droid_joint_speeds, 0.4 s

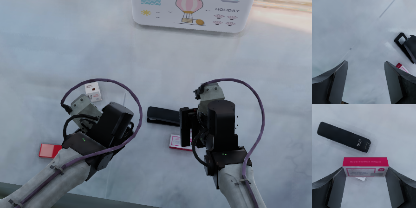R joints 14 98 59 -2 -9 1, 421 -90 92, 68 34 -65, 36 -93 -11, 66. L joints -23 92 59 -29 -22 -68, 355 112 87, 55 16 -82, 67 -67 32, 64. Camera 47 -45 1033, 41 7 -91, 16 -99 0

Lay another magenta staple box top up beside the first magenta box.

[0.33, 0.42, 0.76, -0.98, 0.25, 0.43, 0.72, 0.51, -0.04, -0.03, -0.23, 0.29, -0.09, 0.27]
